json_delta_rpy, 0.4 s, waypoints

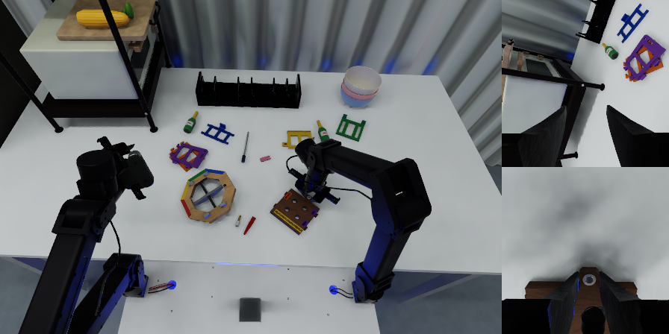R 281 -182 14, 0 -1 -100, -64 -77 1, 21. L 262 303 253, 91 -2 -42, -40 -34 -85, 43. Camera -171 4 853, 56 1 -83, 2 -100 1

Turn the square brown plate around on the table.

{"right": {"position": {"x": 0.1, "y": -0.2, "z": 0.0}, "rotation": {"roll": -0.1, "pitch": 0.0, "yaw": 0.0}, "grip": 0.40}, "left": {"position": {"x": 0.0, "y": 0.2, "z": -0.1}, "grip": 0.49}}
